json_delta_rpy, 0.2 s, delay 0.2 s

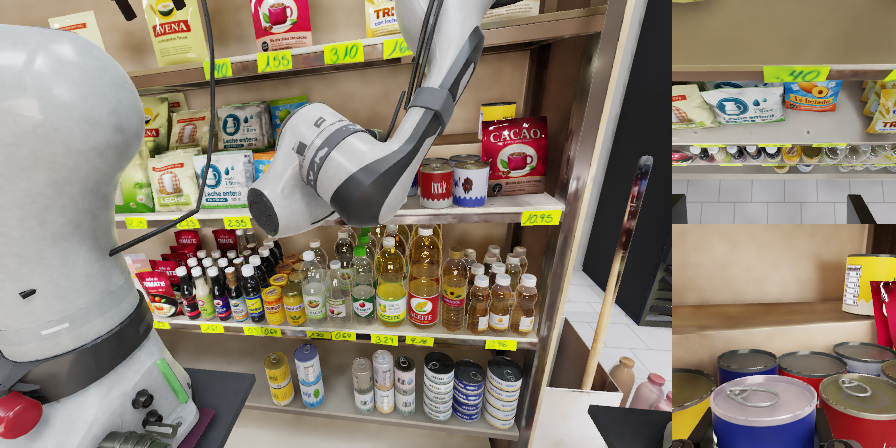R 458 -1 83, 88 -48 -8, -48 -88 3, 54. L 325 361 388, 46 -1 -89, 0 -100 1, 88. Camera -195 -13 242, 90 21 -38, 18 -98 -10

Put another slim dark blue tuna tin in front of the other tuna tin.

{"right": {"position": {"x": 0.8, "y": -1.6, "z": -6.1}, "grip": 0.16}}
